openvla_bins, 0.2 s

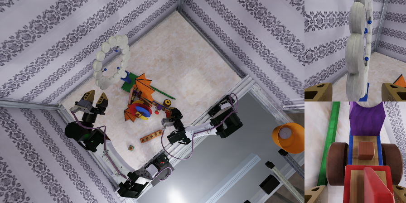R 117 61 898, -43 -79 44, 20 -56 -80, 55. L -250 -36 617, 28 -95 12, 95 27 -15, 47. Camera 950, -1 -11 -99

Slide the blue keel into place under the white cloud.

128 129 128 127 129 127 148 128 128 127 128 128 128 128
